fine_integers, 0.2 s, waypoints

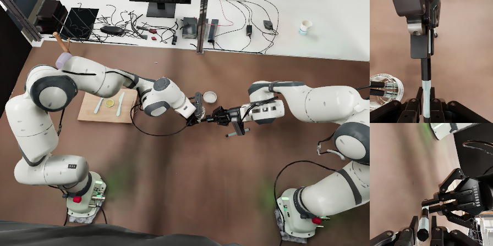R 361 -69 168, -2 89 -45, 24 44 87, 22. L 357 -3 140, 1 -46 -89, -100 -1 0, 12. Camera -146 23 1168, 43 3 -90, 8 -100 1
36058,-6927,16802,-2927,-25457,-15662,2226,35665,-312,13991,19648,-19473,4823,1209

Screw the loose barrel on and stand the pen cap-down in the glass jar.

35994,-7096,16710,-2931,-25483,-15629,3159,35883,321,13572,19754,-19514,4672,0
